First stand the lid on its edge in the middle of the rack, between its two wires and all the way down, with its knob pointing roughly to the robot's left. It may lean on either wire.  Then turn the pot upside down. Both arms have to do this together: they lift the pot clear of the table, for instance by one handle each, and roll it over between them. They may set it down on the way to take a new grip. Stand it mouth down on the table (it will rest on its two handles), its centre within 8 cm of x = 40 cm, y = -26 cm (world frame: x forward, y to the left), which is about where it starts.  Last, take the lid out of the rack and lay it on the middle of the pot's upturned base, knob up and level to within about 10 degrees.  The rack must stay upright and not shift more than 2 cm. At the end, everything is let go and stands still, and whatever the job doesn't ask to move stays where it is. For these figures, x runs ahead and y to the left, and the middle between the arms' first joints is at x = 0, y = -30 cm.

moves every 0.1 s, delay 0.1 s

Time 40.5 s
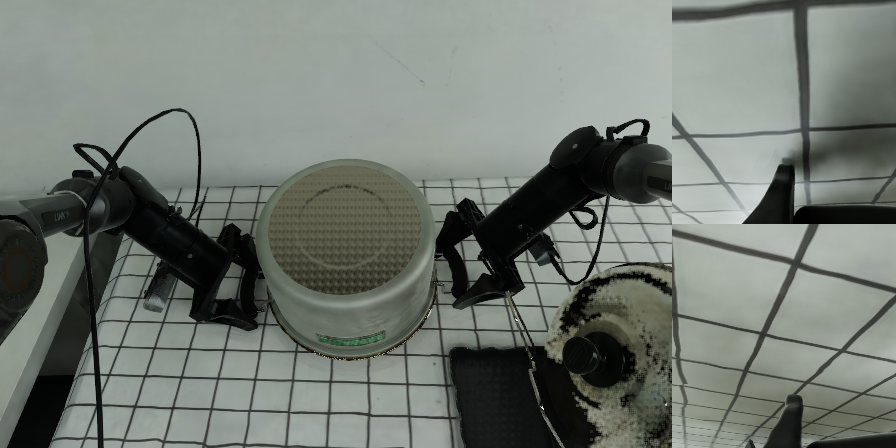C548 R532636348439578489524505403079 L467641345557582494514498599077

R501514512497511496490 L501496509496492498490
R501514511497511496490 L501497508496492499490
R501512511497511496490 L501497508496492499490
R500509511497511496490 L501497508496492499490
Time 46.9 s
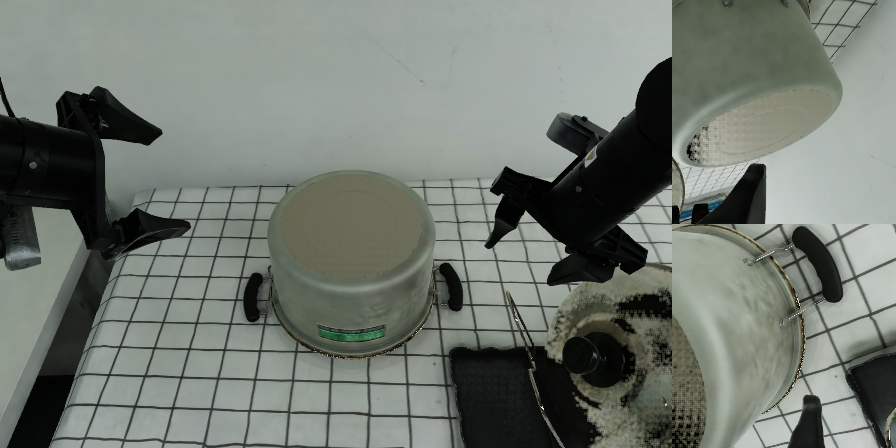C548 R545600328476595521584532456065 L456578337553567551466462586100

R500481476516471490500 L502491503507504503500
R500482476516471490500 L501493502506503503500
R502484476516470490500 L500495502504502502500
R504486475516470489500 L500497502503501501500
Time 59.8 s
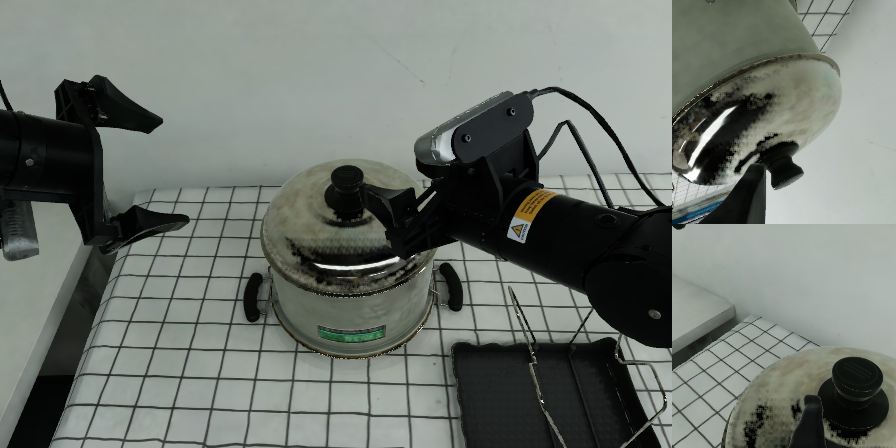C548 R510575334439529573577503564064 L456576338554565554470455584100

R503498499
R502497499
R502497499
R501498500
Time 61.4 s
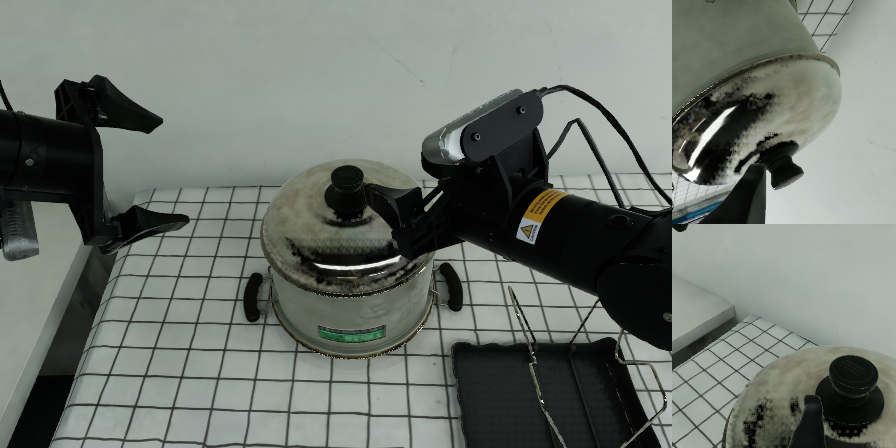C548 R511575334439530573577503563064 L456576338554565554470455584100

done
